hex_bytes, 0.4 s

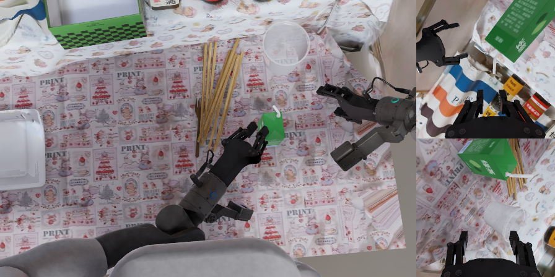R 254 1158 334, -53 76 37, -62 -65 45, 63. L 101 1142 270, 61 16 78, -70 58 42, 23. Camera 1309, 0 98 22, 100 0 0

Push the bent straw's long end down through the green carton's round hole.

done
